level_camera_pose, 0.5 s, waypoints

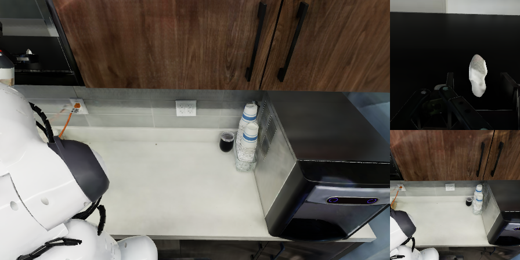R -585 331 718, -3 38 93, 100 0 4, 61. Camera 1004, 1 68 73, 100 -2 0
R354583429497538593600500504061

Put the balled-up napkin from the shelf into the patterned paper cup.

R354583430497538593600500503017
